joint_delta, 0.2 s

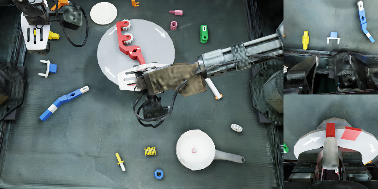R joints 9 18 2 -29 72 -79, 32 -23 126, 47 8 -88, -16 99 0, 12. L joints 18 -17 30 6 84 9, 98 263 173, 6 14 -99, -99 -13 -7, 60. Camera -263 -23 776, 33 1 -95, 2 -100 0

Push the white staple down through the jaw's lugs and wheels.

R500500500500499499488 L519469615524481506501
